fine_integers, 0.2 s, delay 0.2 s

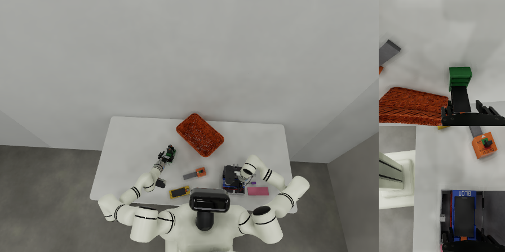R 255 -225 84, 1 0 -100, 100 -7 1, 48. L 434 203 88, 74 -21 -64, 28 96 1, 53. Camera -90 48 1405, 48 1 -87, 0 -100 -1
25478,-22509,8362,22949,21392,101,4844,43428,20346,8776,3241,22471,-1426,5337

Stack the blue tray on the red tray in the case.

25580,-22781,6655,23037,21337,94,3814,43431,20339,8780,3229,22477,-1430,5390
